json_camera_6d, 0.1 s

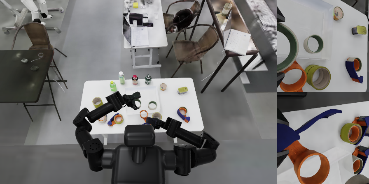R 96 273 1391, -52 11 85, 26 -92 28, 44. L -8 97 1379, 58 21 79, 21 90 -38, 87. Camera 1474, -2 -49 -87
{"right": {"position": [0.096, 0.273, 1.391], "rotation": [-0.815, -0.363, -0.451, 0.256, -0.925, 0.282], "gripper": 0.044}, "left": {"position": [-0.008, 0.097, 1.379], "rotation": [0.791, -0.386, -0.475, 0.208, 0.899, -0.385], "gripper": 0.087}}

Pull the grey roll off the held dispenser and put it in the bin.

{"right": {"position": [0.096, 0.273, 1.391], "rotation": [-0.815, -0.363, -0.452, 0.255, -0.925, 0.282], "gripper": 0.000}, "left": {"position": [-0.026, 0.074, 1.394], "rotation": [0.776, -0.468, -0.422, 0.300, 0.863, -0.406], "gripper": 0.046}}
